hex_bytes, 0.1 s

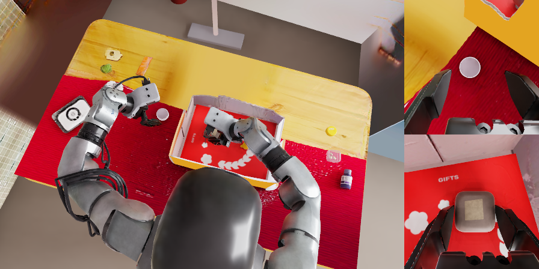R 33 761 252, -53 81 25, 44 2 90, 51. L -141 727 303, 57 81 13, 28 -4 -96, 70. Camera 787, 0 95 31, 100 1 0

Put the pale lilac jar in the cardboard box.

7FD8017FB800800800DF28008067FE80A800802235
